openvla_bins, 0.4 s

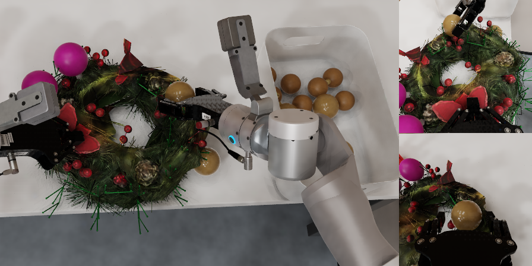R -28 -57 839, -55 -28 78, 83 -23 51, 66. L -187 8 796, 66 -1 75, 32 91 -27, 1. Camera 855, 17 -36 -92

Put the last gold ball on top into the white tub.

125 127 132 129 127 130 91 128 128 128 128 128 128 10
